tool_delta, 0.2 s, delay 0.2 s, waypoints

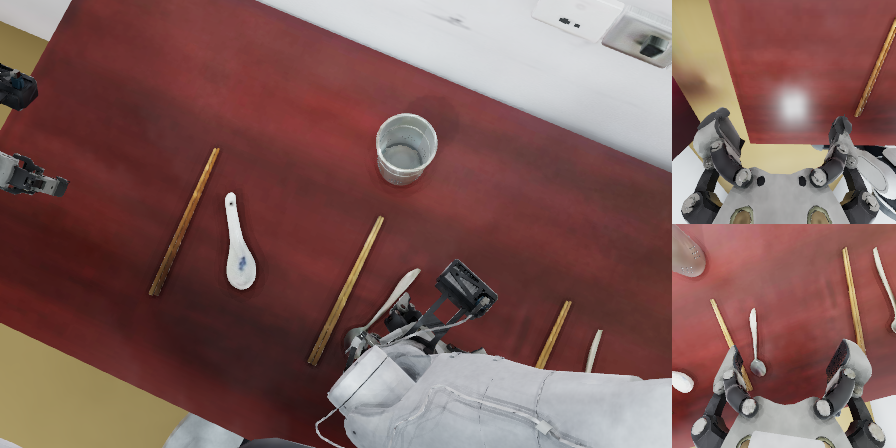R 139 1037 78, 37 84 39, 73 0 -68, 119. L -428 1014 291, 8 98 19, 92 0 -39, 120. Camera 1142, 0 98 21, 100 0 0

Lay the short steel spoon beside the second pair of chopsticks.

R513518497501501499501 L501501500500500500499
